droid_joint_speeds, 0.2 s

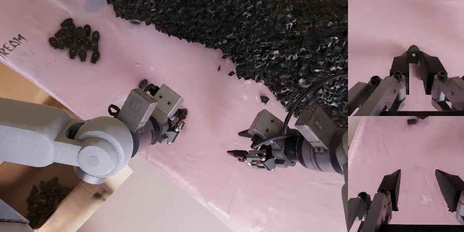R joints 7 45 -68 68 41 7 -57, 501 -113 40, -5 71 -71, 100 8 0, 46. L joints 33 -65 39 -103 -72 20 -69, 501 21 17, 72 -5 -69, -7 -100 -1, 15. Camera 88 -255 973, 37 27 -89, 58 -81 0

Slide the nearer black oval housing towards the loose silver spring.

[0.00, 0.00, 0.00, 0.00, 0.00, 0.00, 0.00, 0.54, -0.02, -0.01, -0.05, 0.06, -0.12, 0.12, 0.00, 0.89]
